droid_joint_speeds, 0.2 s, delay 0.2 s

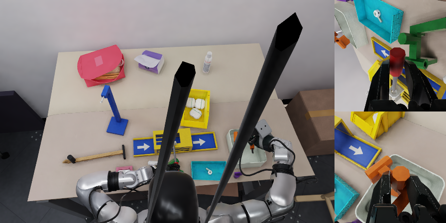R joints -45 -90 42 30 67 18 55, 324 -321 131, 60 41 -69, 53 -84 -4, 18. L joints -62 56 -67 -44 37 12 -46, 210 -32 96, 29 -67 -68, -3 71 -71, 18. Camera -49 21 1004, 49 -3 -87, -5 -100 1

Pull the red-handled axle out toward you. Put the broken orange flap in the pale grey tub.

[0.02, 0.32, 0.05, 0.28, -0.11, -0.21, -0.03, 0.94, 0.00, 0.00, 0.00, 0.00, 0.00, 0.00, 0.00, 0.93]
